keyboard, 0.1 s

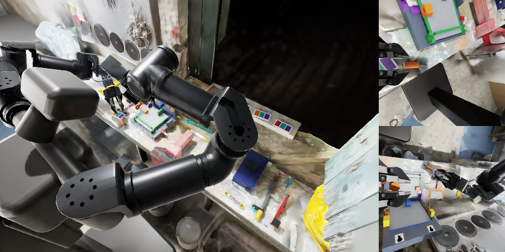R -206 527 586, -30 72 62, 63 -34 70, 16. L -364 764 731, 27 77 -57, -91 1 -42, 20. Camera 824, 0 77 64, 100 0 0

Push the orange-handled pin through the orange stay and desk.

R> x16 L> d1 r2
